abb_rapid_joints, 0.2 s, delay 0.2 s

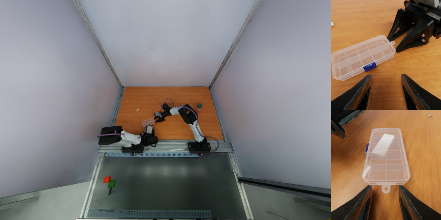R joints 42 133 78 -6 -53 -53, 268 113 13, -31 80 -51, 94 35 -2, 36. L joints -83 73 10 -3 -59 -61, 163 149 49, 87 -11 -48, -13 -99 -2, 41. Camera -162 6 967, 50 0 -86, 0 -100 0
T_ROB_R: MoveAbsJ [41.7,132.5,78.3,-5.8,-53.4,-53.3], vmax, fine, tool0;
T_ROB_R: g_MoveTo 36.4;
T_ROB_L: MoveAbsJ [-82.9,72.7,10.3,-3.4,-58.7,-61.5], vmax, fine, tool0;
T_ROB_L: g_MoveTo 40.8;

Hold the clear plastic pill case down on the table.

T_ROB_R: MoveAbsJ [41.5,132.6,78.7,-6.3,-54.0,-53.8], vmax, fine, tool0;
T_ROB_R: g_MoveTo 0.0;
T_ROB_L: g_MoveTo 39.9;
